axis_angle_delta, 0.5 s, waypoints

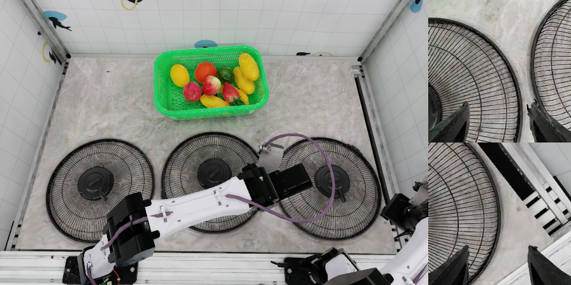R 136 -475 123, 23 -18 -96, -63 -78 0, 49. L 245 -135 122, 54 -13 -83, -24 -97 -1, 49. Camera -1 -5 857, 42 0 -91, 1 -100 0

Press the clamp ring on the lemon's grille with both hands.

done
